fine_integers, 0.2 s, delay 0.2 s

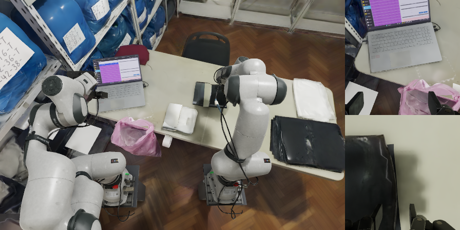R 578 -443 45, -1 0 -100, -21 -98 0, 42. L 351 371 383, 47 1 -88, -2 -100 -2, 89. Camera -164 -15 1160, 46 -1 -89, -2 -100 0
57809,-44321,4465,31213,-3256,-78,4167,35125,37128,38329,-30357,360,-7496,8920

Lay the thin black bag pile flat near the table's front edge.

57806,-44198,3130,31199,-3259,-70,4174,35125,37127,38330,-30357,359,-7496,8920
